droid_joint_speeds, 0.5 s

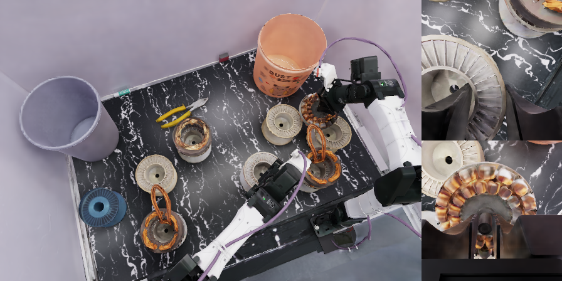R joints -15 98 91 -60 -26 -42, 377 -351 187, 45 32 -83, 55 -84 -2, 16. L joints -66 103 86 -33 -3 -3, 193 -112 156, 31 -57 -76, -88 -48 0, 39. Camera 122 145 1045, 29 -11 -95, -33 -94 0

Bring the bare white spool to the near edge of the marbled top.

[0.00, 0.00, 0.00, 0.00, 0.00, 0.00, 1.00, -0.24, -0.09, -0.36, 0.24, -0.12, -0.14, 1.00]
